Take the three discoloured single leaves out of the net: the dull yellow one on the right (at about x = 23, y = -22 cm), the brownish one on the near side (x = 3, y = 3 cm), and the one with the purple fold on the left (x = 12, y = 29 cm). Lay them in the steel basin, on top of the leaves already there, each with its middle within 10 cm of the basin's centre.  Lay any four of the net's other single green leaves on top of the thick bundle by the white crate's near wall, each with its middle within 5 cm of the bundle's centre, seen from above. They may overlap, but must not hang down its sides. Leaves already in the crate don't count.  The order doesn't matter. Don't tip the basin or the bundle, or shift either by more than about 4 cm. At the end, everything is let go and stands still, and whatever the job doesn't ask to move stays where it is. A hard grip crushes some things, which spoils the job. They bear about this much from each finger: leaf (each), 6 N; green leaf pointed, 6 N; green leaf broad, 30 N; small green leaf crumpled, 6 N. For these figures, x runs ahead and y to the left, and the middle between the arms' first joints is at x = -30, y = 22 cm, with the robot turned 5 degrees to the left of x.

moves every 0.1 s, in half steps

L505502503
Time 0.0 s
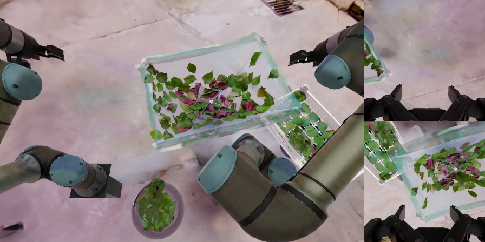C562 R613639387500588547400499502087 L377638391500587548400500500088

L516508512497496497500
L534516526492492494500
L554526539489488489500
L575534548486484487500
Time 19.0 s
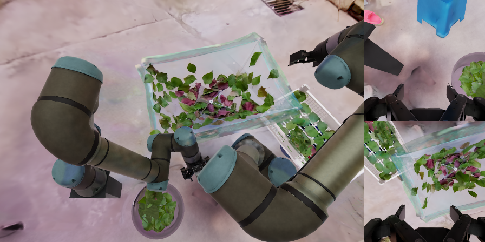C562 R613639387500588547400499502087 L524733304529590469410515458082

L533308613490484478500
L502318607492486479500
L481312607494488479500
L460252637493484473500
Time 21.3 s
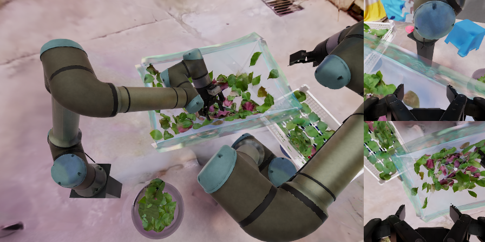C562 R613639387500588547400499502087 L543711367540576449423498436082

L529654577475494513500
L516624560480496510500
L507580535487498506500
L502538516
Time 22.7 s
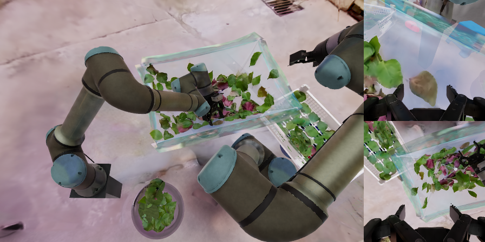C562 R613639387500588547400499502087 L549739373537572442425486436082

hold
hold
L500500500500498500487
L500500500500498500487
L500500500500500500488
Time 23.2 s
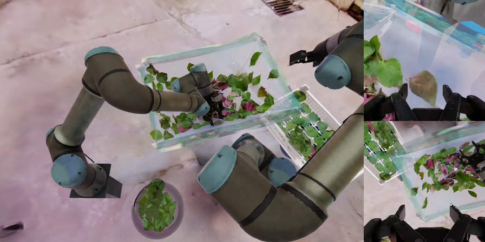C562 R613639387500588547400499502087 L549739373537572442425486435069

hold
hold
hold
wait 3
L500500500500500500493
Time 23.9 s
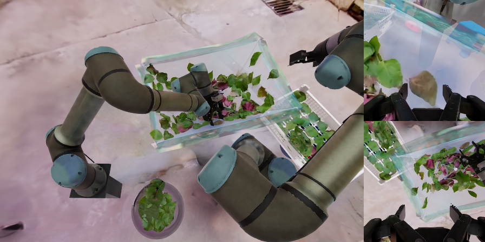C562 R613639387500588547400499502087 L549739373537572442425486435069

L500500500500500500493
hold
hold
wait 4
L500500500500500500492
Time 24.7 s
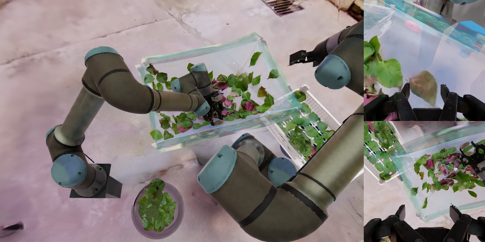C562 R613639387500588547400499502087 L549739373537572442425486435062

L500500500500500500492
hold
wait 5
L501484498
L504456493
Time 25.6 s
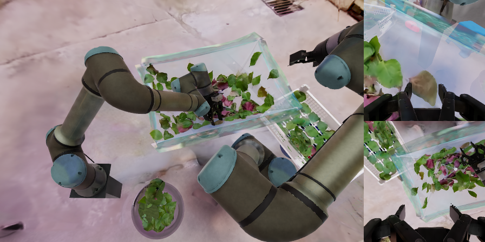C562 R613639387500588547400499502087 L549737373537572442425486435054

L506442490
L506460492
L503486497
hold
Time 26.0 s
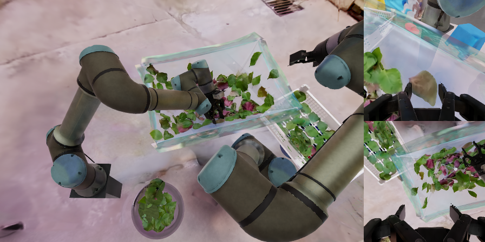C562 R613639387500588547400499502087 L550732371537572441425486435054

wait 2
L500484500501500498500
L493442496504498491500
L480384489507498481500
L463332479512496474500
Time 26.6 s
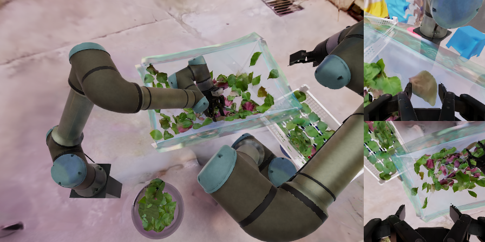C562 R613639387500588547400499502087 L548719370543571444425494434054

L445298471516494467500
L425282458517492462500
L407284448518494460500
L396298439516494460500
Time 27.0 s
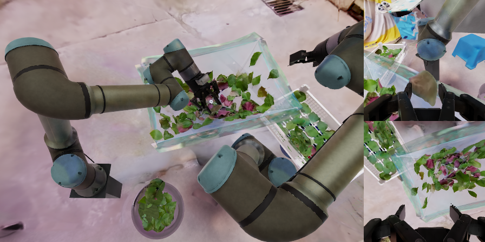C562 R613639387500588547400499502087 L534681362561565453429518432054

L394324437517496462500
L399358440512496468500
L417396452512498474500
L444438470506498484500
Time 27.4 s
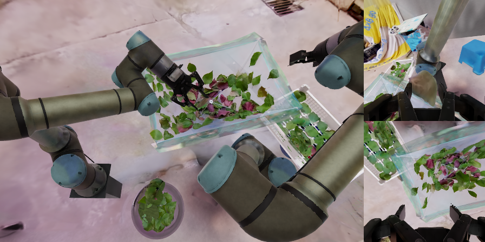C562 R613639387500588547400499502087 L518656353573555460435537433054

L475474486502498493500
L493494496
hold
hold
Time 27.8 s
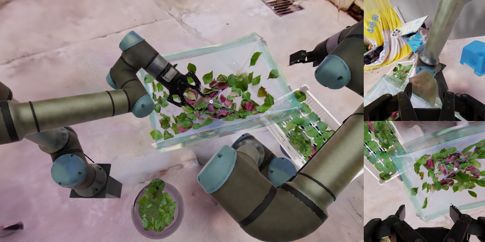C562 R613639387500588547400499502087 L516654351574554460437538433054

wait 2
L507514494501502502500
L524548475500504508500
L548600446500508516500
L565652410499512525500
L572698375501518533500
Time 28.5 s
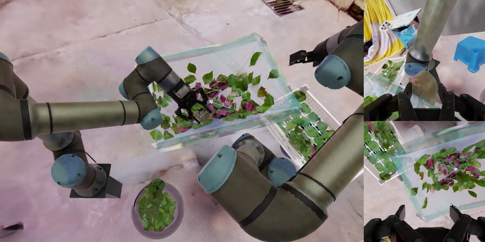C562 R613639387500588547400499502087 L524673340566562457429531436054

L563736340505520540500
L542764310510524545500
L517678371508514529500
L494682363512518530500
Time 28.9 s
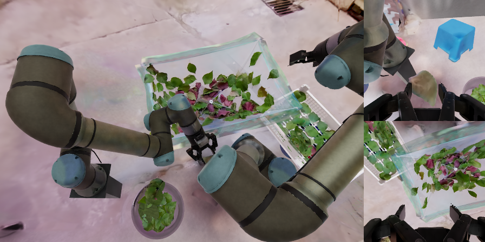C562 R613639387500588547400499502087 L531711313545576453417516447054

L467706345519520532500
L468686357516520529500
L442680369521518525500
L413688370528522526500
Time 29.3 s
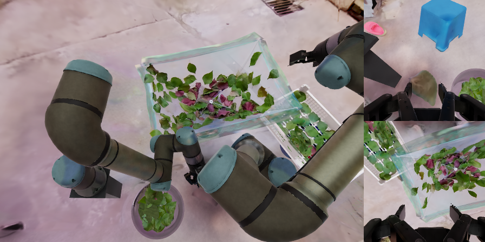C562 R613639387500588547400499502087 L524745288525588459409507459054

L416668382525520524500
L405650410526520520500
L387646421529522517500
L343686408543532522500
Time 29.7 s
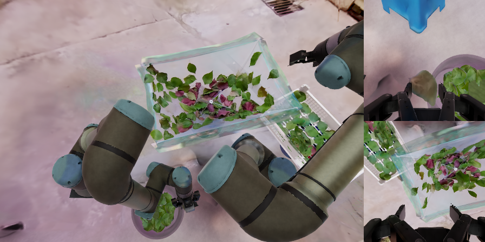C562 R613639387500588547400499502087 L507772270510595471404501471054

L354650444541530514500
L372620470538528509500
L395590489530522504500
L423562498523516502500
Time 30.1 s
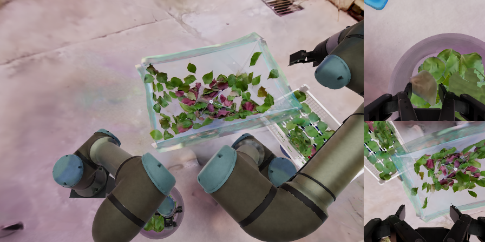C562 R613639387500588547400499502087 L482796263500600496401500489054

L455534502515510500500
L480514503506506500500
L495504503
hold
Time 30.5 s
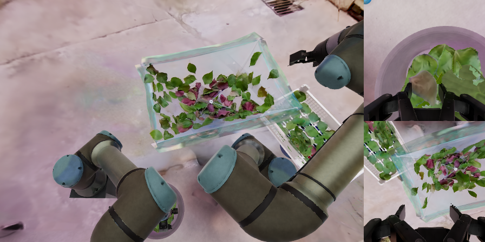C562 R613639387500588547400499502087 L478799263500600500400500493054

hold
hold
hold
L498502501500500500530
L500502500500500500530
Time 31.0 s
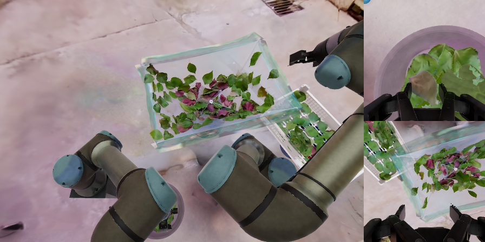C562 R613639387500588547400499502087 L478799263500600500400500493055

L500500500500500500530
L500500500500500500517
hold
hold
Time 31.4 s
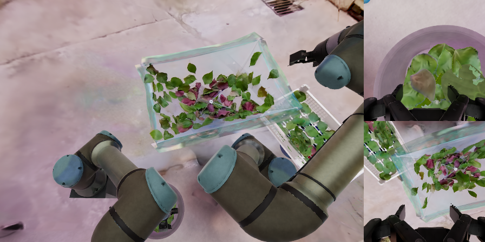C562 R613639387500588547400499502087 L478799263500600500400500493085

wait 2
L503492497
L511472493
L521442486
L528412482
L530388481
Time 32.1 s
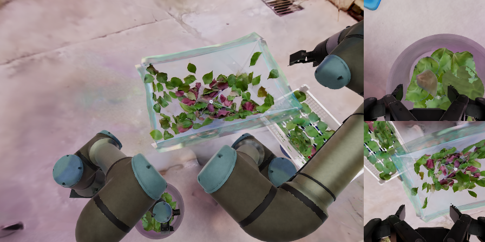C562 R613639387500588547400499502087 L481788261500600500400500493085

L527370486
L521360494
L511360503
L503368510
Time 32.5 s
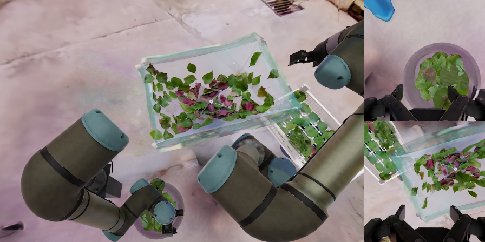C562 R613639387500588547400499502087 L484767260500600500400500493085

L495386514
L491410513
L492444510
L497474505
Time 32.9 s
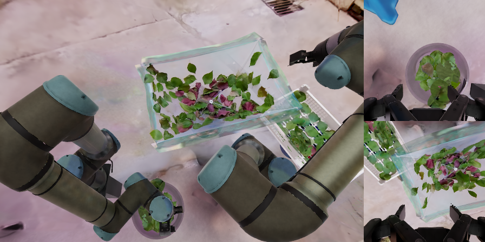C562 R613639387500588547400499502087 L483750262500600500400500493085

L501494502
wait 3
R501504504499502502500
R506516513497508505500
R509534527492518510500
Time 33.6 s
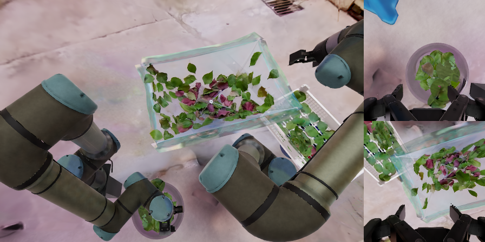C562 R613641389500589546400497505087 L483749263500600500400500493085

R513552540490526515500
R512570551487532520500
R509582558485538521500
R504594561483542521500
